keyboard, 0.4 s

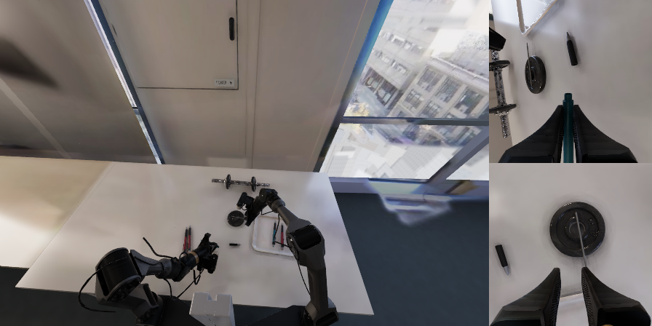R 22 866 485, -37 92 8, 34 6 94, 23. L -133 887 344, 45 64 62, -23 75 -62, 9. Camera 952, 1 71 71, 100 -1 0

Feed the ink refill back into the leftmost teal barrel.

R> d2 f10 w13 i1 q7 l3 x1 L> d6 r2 s1 i5 e2 l1 x9
